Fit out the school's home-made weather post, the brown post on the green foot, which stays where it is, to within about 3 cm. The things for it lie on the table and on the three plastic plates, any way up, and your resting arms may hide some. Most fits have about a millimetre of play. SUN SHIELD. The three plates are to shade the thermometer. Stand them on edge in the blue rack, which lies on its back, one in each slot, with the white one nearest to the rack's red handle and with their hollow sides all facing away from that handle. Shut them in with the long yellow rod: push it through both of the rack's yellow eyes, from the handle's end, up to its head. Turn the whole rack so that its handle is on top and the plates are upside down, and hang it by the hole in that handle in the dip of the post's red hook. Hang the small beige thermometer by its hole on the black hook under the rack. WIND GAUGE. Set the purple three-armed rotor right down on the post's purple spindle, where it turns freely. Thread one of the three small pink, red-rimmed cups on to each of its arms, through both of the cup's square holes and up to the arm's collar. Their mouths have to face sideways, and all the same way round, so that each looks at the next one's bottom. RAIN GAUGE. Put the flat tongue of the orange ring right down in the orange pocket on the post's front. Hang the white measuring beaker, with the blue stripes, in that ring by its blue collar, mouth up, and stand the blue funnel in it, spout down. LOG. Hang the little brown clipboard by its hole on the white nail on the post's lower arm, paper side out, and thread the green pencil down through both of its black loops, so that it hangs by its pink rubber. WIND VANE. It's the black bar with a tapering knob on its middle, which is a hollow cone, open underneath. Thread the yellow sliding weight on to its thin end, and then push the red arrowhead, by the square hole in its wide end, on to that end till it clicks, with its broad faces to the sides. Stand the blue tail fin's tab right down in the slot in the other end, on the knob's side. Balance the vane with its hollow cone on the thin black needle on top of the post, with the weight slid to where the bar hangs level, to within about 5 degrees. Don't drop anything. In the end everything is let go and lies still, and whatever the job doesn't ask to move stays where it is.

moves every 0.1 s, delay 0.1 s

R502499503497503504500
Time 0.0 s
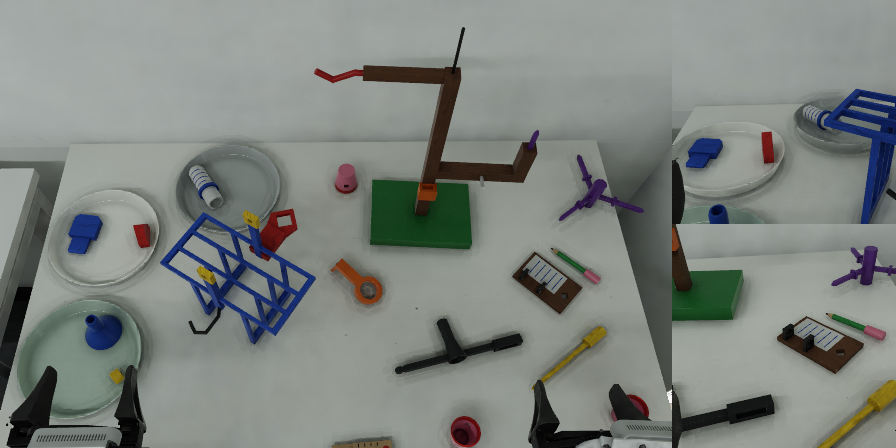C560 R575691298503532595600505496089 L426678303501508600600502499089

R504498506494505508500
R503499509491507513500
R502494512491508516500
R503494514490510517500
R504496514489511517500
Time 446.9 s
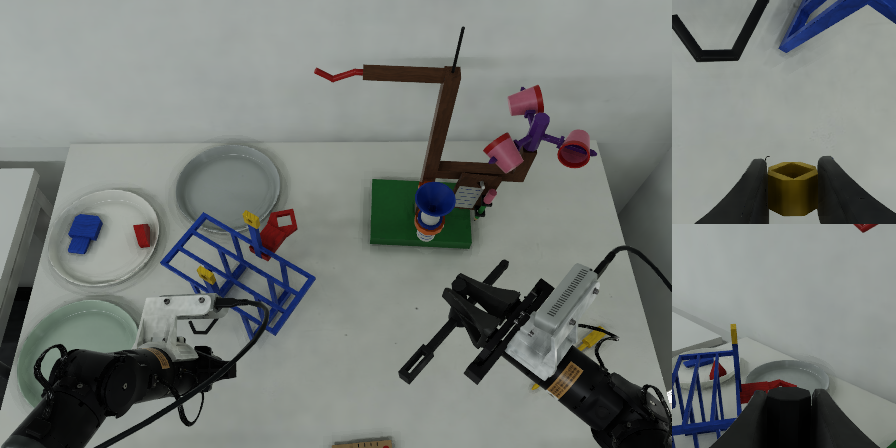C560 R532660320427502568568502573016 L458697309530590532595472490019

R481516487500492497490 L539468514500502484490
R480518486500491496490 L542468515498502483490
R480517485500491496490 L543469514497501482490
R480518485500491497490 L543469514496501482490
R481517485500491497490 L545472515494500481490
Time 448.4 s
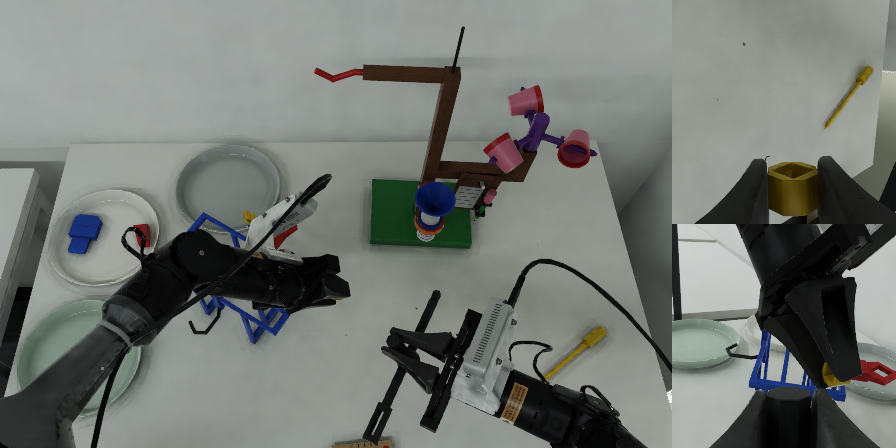C560 R514671307412511547546489588016 L503682328572568513568427501019

R499507497 L541477511503508486490
R499506497 L548476514505510485490
R499505497 L537475507504508487490
R500505497 L538474505505509486490
R500504497 L542472504506511484490
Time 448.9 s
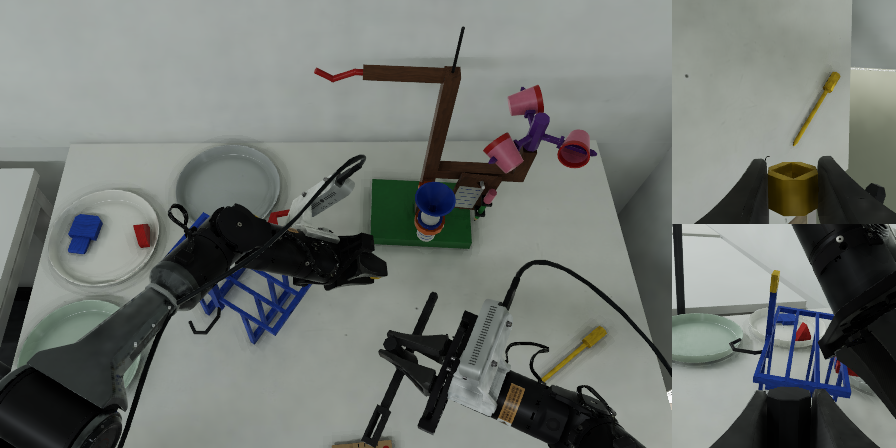C560 R514673307412512546545488589016 L516683335579561508562421494019

R499502497 L545471504507513483490
R499501498 L545472497506516482490
L542472491505517482490
L534470487504515484490
R499499499 L528468483503515484490
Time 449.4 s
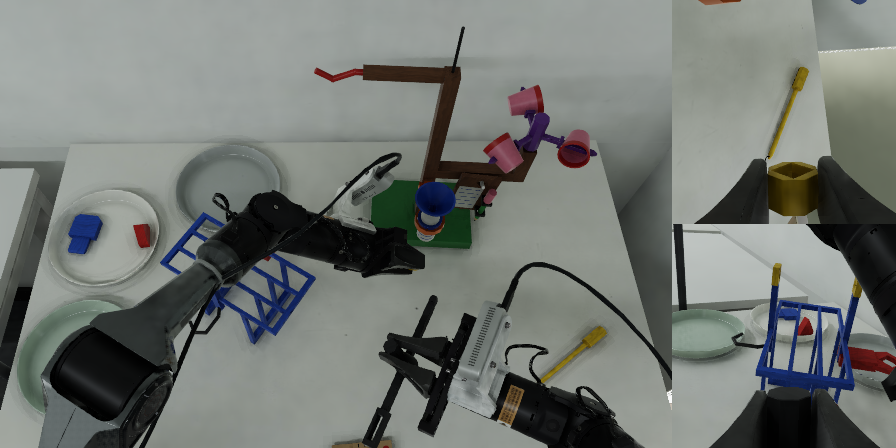C560 R514674307412513546545489589016 L530686339586551498550415482019

R499499499 L524466481503517483490
L519463483502513484490
L515462481502512485490
L512460480502512485490
L509461479502509487490
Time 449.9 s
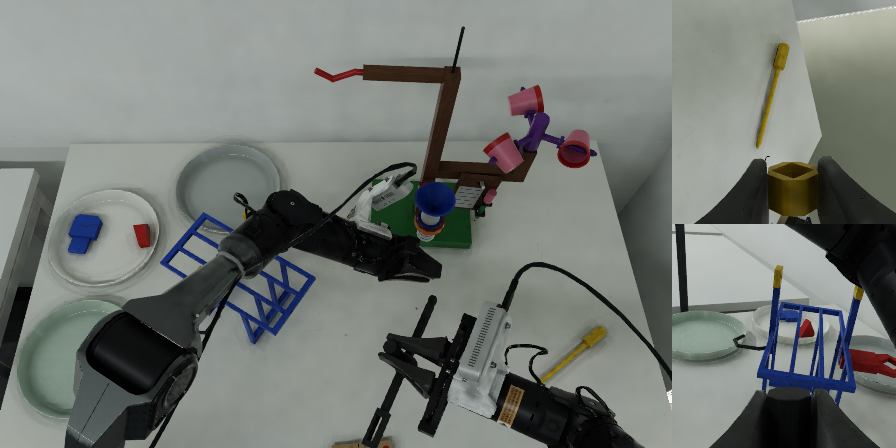C560 R514673307412512546545489589016 L535689337588545486541412475019

L505462480501506489490
L503463481500504490490
L502463481500503490490
L502461482501503490490
L503460484502502490490
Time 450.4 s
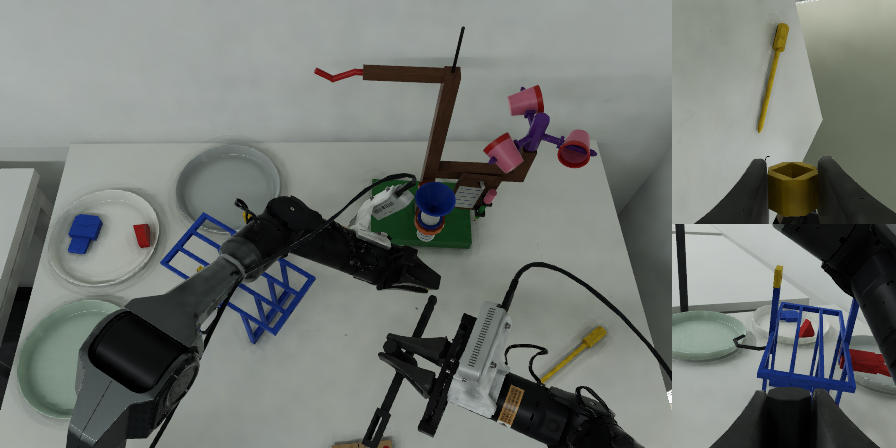C560 R514673307412512546545489589016 L534692334588545482539412474019

L505458487502502490490
L506457488501502490490
L507457489501502489490
L507458489501502489490
L507458488501503489490
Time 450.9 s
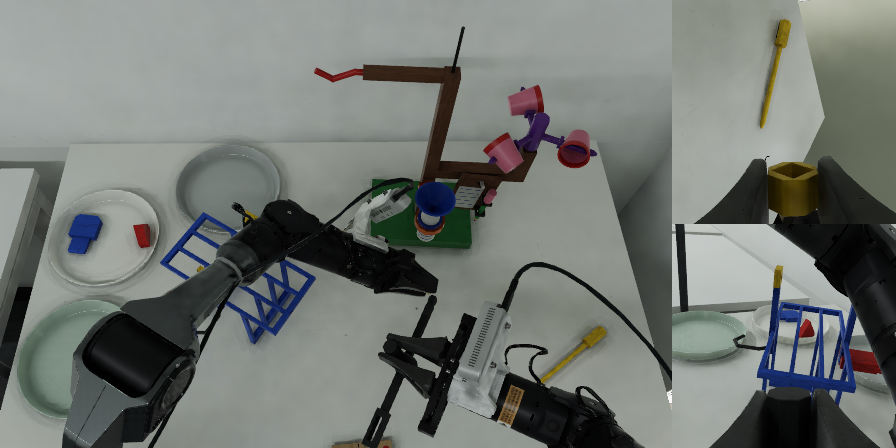C560 R514674307412512546545489589016 L534691333588544483539412473019

L506464489501503491490
L504476491500503494490
L503487496500501497490
L501495499
L501498501
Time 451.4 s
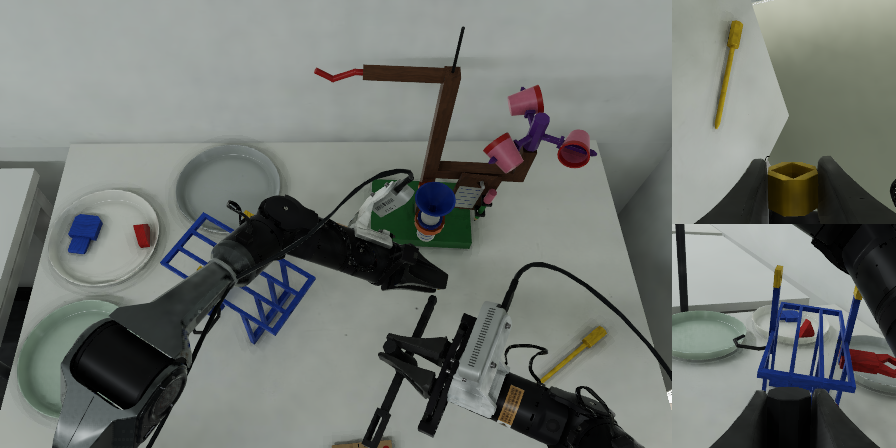C560 R514674307412512546545489589016 L535682330591537481532409472019

hold
hold
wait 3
L501502498
L502502495499500499490
L501502495
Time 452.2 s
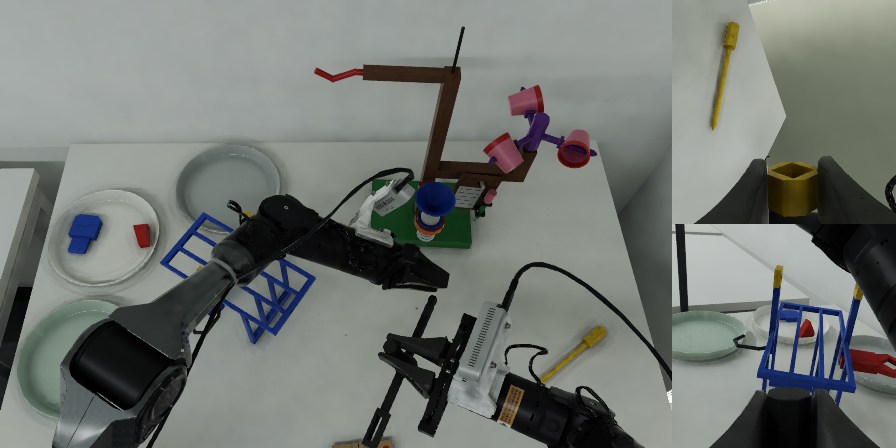C560 R514674307412512546545489589016 L536681330591537481531409472019

L499503494
L497504494
L496504495
L497504497
L498503498
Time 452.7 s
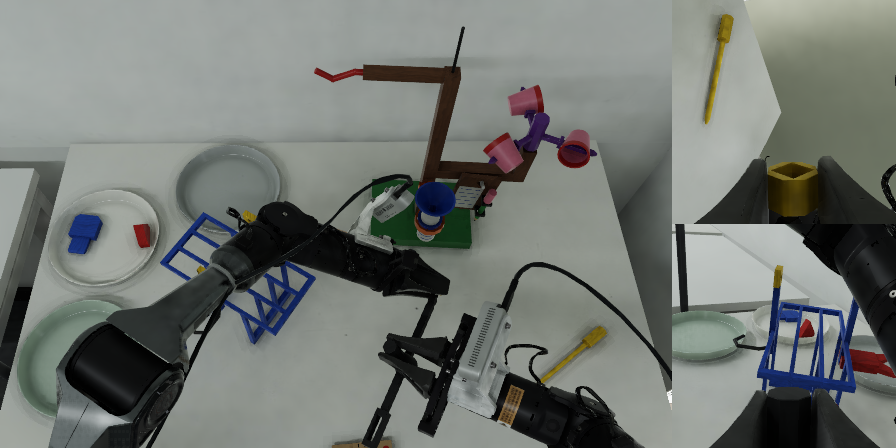C560 R514674307412512546545489589016 L536681327591536481530409473019

L499503499
L499503500
L499504500
L499504500
L499503500
L500502500
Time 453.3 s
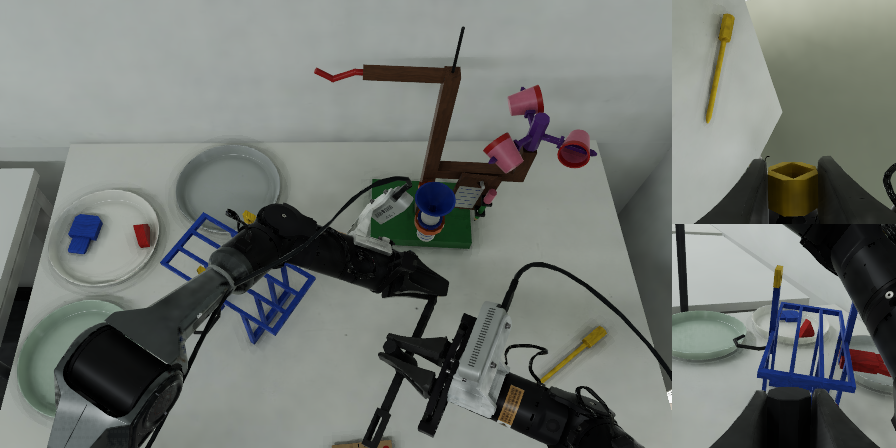C560 R514674307412512546545489589016 L535682327591536481530409473019

hold
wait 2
L499501498
L498501496
L498501495
L498500495
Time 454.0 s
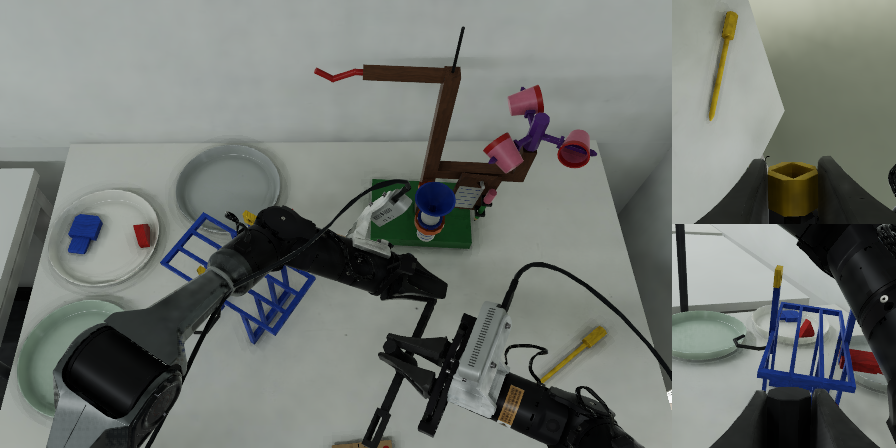C560 R514674307412512546545489589016 L535682327591536481531409473019

L498500495
L498500495
L497501494
L496502492
L497502493
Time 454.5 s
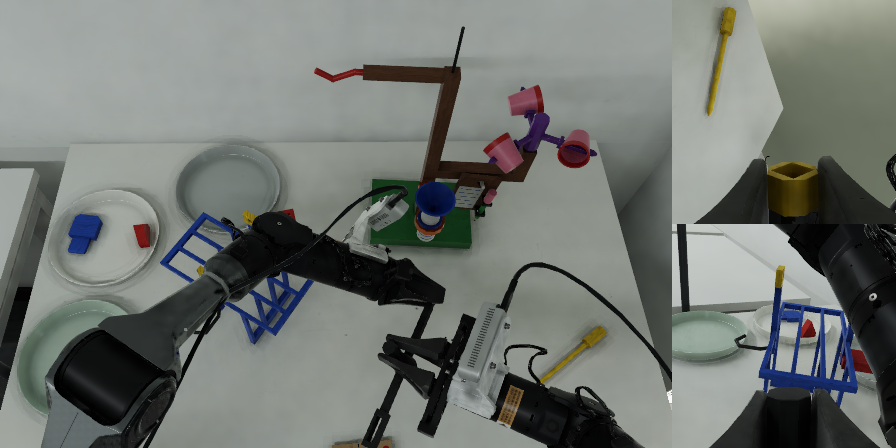C560 R513674306412513545544489589016 L534682325592536482530409473019

L497502494
L497502493
L497502494
L497502493
L497502492
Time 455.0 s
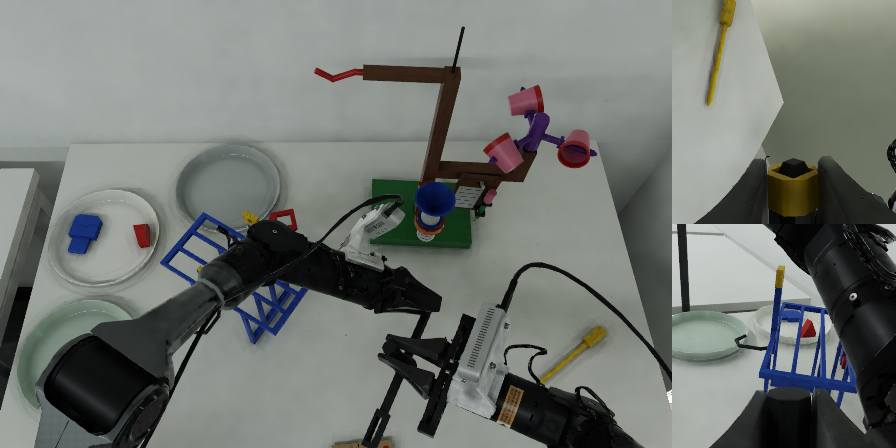C560 R513674306412513545544489589016 L532682322592536482530409473019

L497502493
L497502493
L496503492
L497503492
L497503492
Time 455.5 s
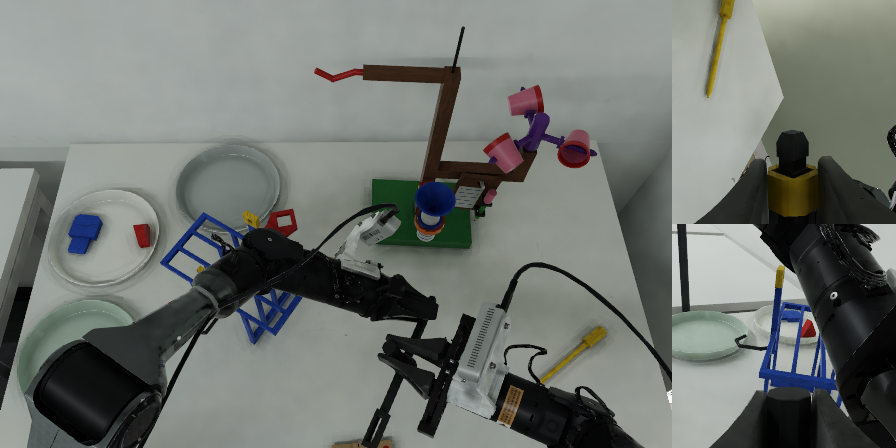C560 R513674306412513545544489589016 L531683319592536482530409473019

L497503492
L497503493
L497503492
L496503491
L496503492
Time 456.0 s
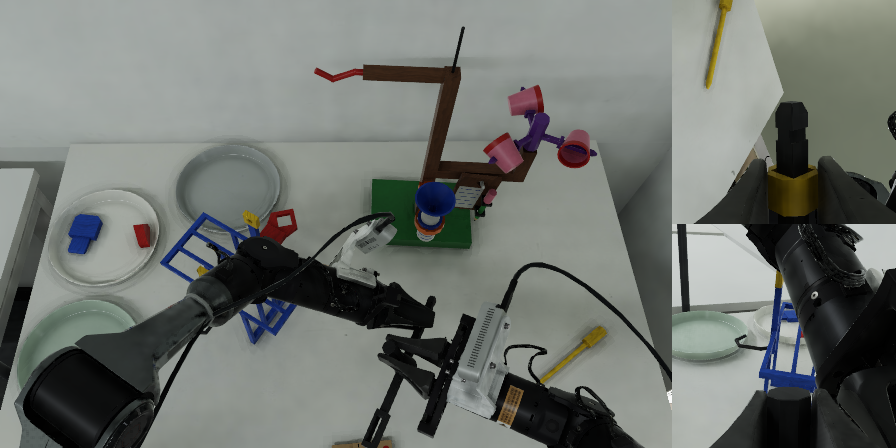C560 R513674306412512545544489589016 L530683317592536483531409472019

L497504492
L496504491
L497504492
L498503494
L499503496
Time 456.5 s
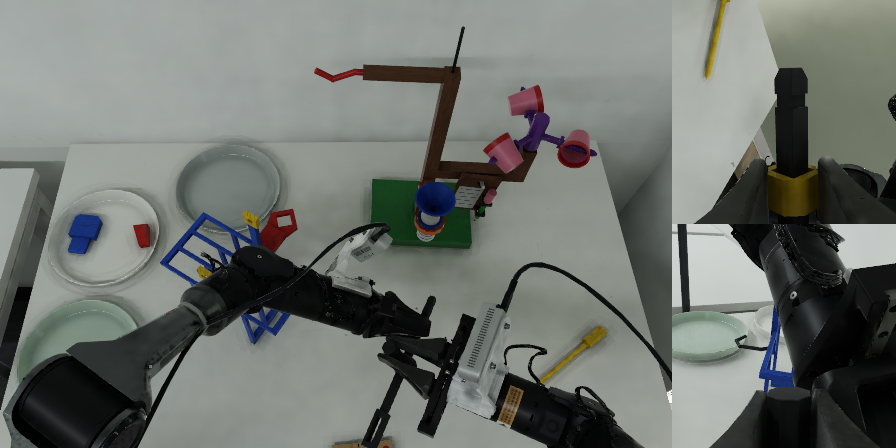C560 R513673306412512545544489589016 L528683314592536483531409472019

L499503497
L499503497
L500503497
L500503498
L500503498
L500502498
L500502498
L500502499
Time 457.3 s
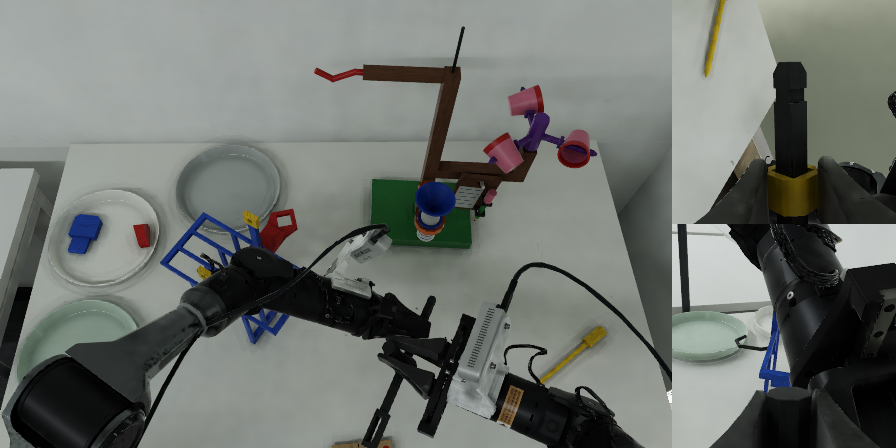C560 R513673306412512545544489589016 L528683314592536482530409472019

L500502500
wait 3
L499501499
L498501498499500501490
L498501498
L499501498
L499501499
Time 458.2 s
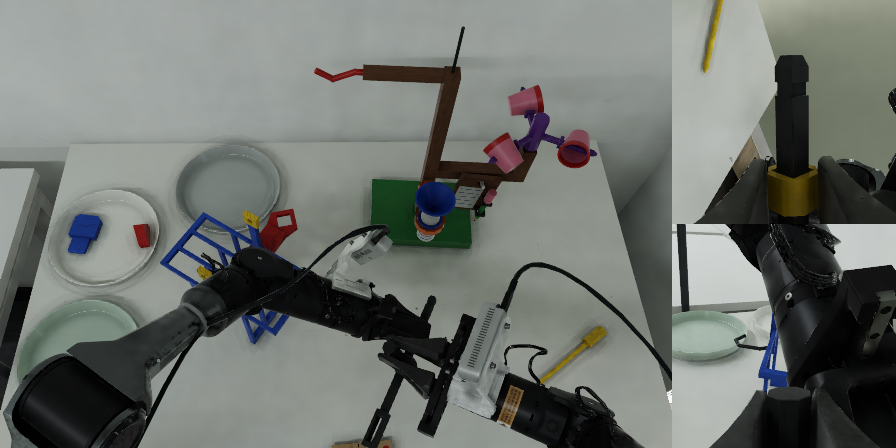C560 R513674306412513545544489589016 L528683313592536481530409473019

hold
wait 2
L498500499
L497500499
L498500499
hold
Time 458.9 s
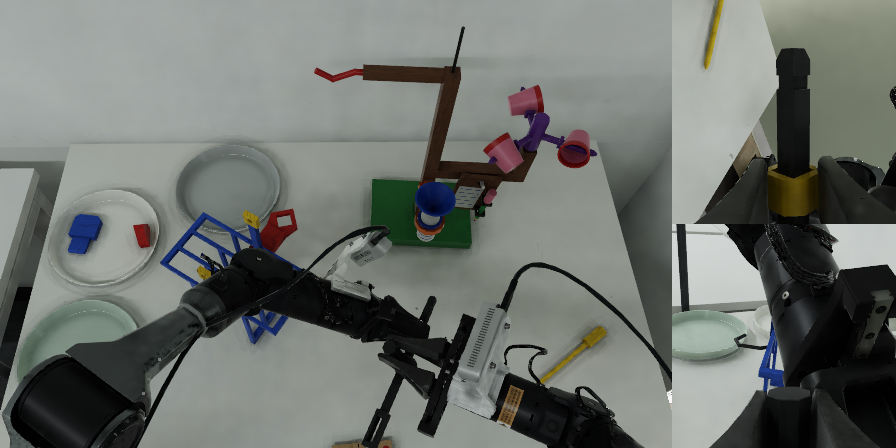C560 R513674306412513545544489589016 L528684313591536481531409474019

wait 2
L499499502
L499498503
L500498502
L500498502
L501498502
L501498503
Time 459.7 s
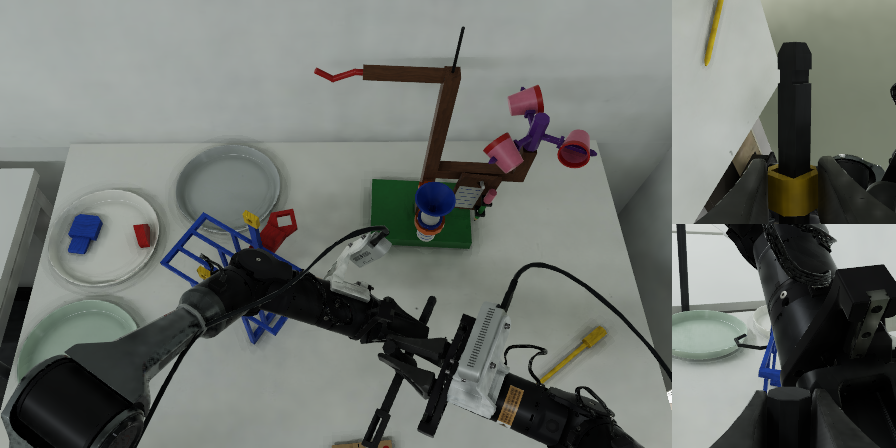C560 R513674306412513545544489589016 L528684313591536480531409474019

L501498502
L501498502
L501499502
L501499502
L501499502
L500499502
hold
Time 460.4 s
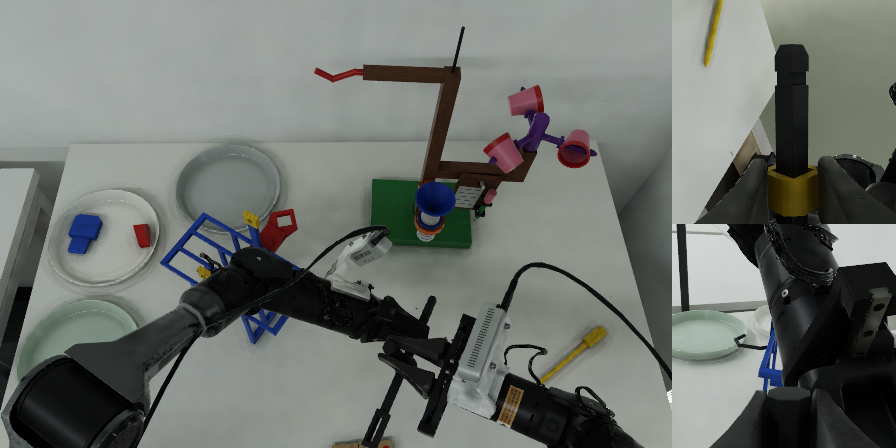C560 R513674306412513545544489589016 L528683313591536480531409473019

hold
L500500501500499500514
L500500501500499500512
L500500501500499500508
hold
hold
